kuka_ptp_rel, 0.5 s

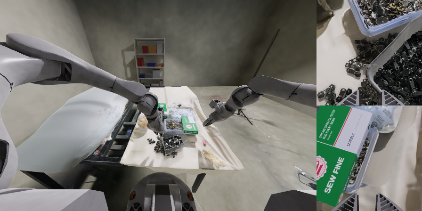R joints 9 -82 -80 -107 111 -63 -24, 406 -344 147, 39 12 -91, 25 -97 -3, 22. L joints -42 34 126 -120 -147 20 47, 331 19 122, 31 -15 -94, -46 -89 -1, 25. Base. Camera -119 25 621, 87 0 -50, 0 -100 0

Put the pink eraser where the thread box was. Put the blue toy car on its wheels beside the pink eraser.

R: PTP_REL {A1 -0.47, A2 -3.27, A3 -3.51, A4 -8.61, A5 23.61, A6 11.56, A7 -27.84}
R: GRIP(32.5)
L: PTP_REL {A1 -4.72, A2 14.64, A3 6.96, A4 5.22, A5 2.20, A6 9.74, A7 -4.39}
L: GRIP(26.7)
